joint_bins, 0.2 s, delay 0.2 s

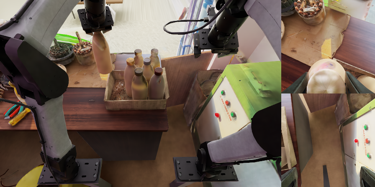R joints 3 81 95 -80 7 7, 302 -249 277, 40 -11 -91, -11 -99 7, 73. L joints -22 113 133 -84 -27 -38, 426 147 304, 54 27 -80, 39 -92 -5, 43. Camera -97 -19 568, 62 0 -78, -1 -100 -2

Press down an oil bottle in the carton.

128 128 128 128 128 128 192 122 121 105 142 127 125 0
